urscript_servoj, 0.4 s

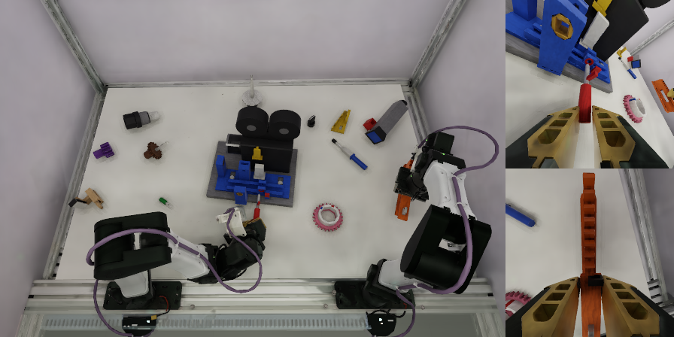R joints -24 81 54 -48 0 -3, 263 -423 88, 23 -11 -97, -36 -93 2, 25. L joints -78 98 25 35 -46 -68, 189 5 46, 82 -38 -43, -8 -82 56, 15. Camera -159 -4 966, 49 2 -87, 0 -100 -2
servoj([-0.4251, 1.4215, 0.9470, -0.8327, 0.0039, -0.0530]) # right
rq_move(187) # right
servoj([-1.3560, 1.7146, 0.4308, 0.6159, -0.8027, -1.1889]) # left
rq_move(213) # left

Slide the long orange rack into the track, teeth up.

servoj([-0.3145, 1.3668, 0.9308, -0.8460, -0.0649, -0.3190]) # right
rq_move(255) # right
rq_move(255) # left
